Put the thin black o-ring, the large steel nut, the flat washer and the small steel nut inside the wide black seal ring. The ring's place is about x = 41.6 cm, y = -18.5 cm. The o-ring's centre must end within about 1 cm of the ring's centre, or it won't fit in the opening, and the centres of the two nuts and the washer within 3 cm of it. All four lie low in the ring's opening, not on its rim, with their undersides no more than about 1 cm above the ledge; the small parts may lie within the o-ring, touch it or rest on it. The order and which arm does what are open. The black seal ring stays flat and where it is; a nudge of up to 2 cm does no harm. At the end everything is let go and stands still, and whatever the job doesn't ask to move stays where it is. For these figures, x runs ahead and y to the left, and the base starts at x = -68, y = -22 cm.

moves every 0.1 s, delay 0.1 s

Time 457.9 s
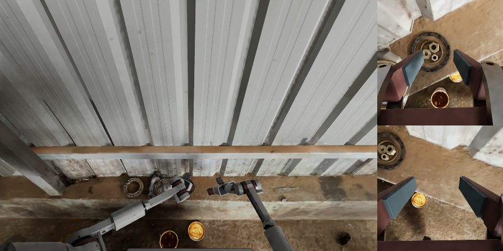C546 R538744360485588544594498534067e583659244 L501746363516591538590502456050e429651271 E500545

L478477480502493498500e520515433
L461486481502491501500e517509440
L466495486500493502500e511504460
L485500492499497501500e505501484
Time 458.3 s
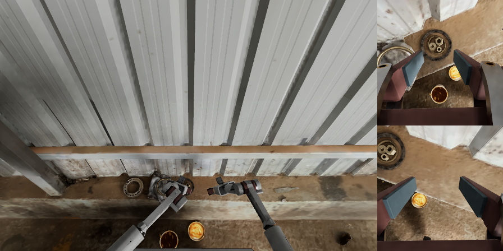C546 R538744360485588544594498534067e583659244 L492737356514589543593503463050e436657248 E500545

L498501497
hold
hold
hold
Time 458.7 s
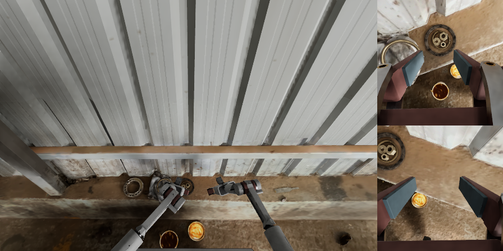C546 R538744360485588544594498534067e583659244 L490736355513590543593503465050e437657244 E500545

hold
hold
hold
hold
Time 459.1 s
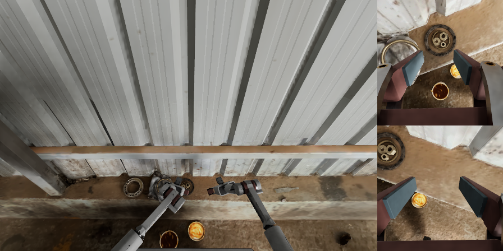C546 R538744360485588544594498534067e583659244 L490736355513590543593503465050e437657244 E500545

hold
hold
hold
hold
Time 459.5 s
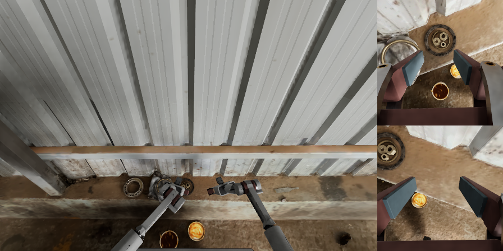C546 R538744360485588544594498534067e583659244 L490736355513590543593503465050e437657244 E500545

hold
hold
hold
hold
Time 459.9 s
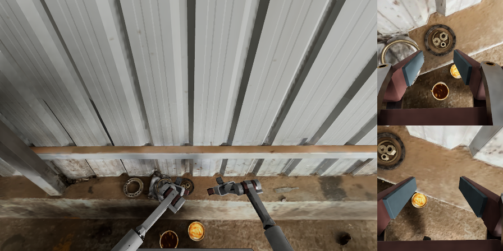C546 R538744360485588544594498534067e583659244 L490736355513590543593503465050e437657244 E500545

done
